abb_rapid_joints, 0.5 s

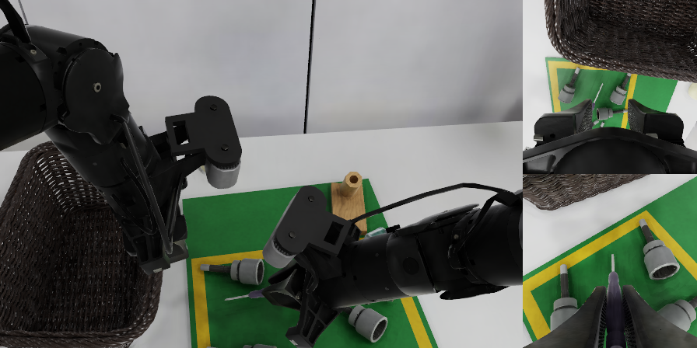R joints 26 99 -42 -82 -21 55, 315 -70 93, 38 59 -71, 84 -54 0, 10. L joints -36 106 -89 -3 59 50, 343 33 174, 15 -21 -97, 99 11 13, 40. Camera 5 -9 583, 70 -10 -71, -14 -99 0
T_ROB_R: MoveAbsJ [25.9,99.5,-41.5,-81.9,-21.0,55.5], vmax, fine, tool0;
T_ROB_R: g_MoveTo 10.1;
T_ROB_L: MoveAbsJ [-36.5,105.9,-88.7,-3.4,59.3,50.3], vmax, fine, tool0;
T_ROB_L: g_MoveTo 39.9;

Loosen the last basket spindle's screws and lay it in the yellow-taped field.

T_ROB_R: MoveAbsJ [23.8,106.1,-35.3,-56.3,-26.8,26.0], vmax, fine, tool0;
T_ROB_R: g_MoveTo 0.0;
T_ROB_L: g_MoveTo 39.6;
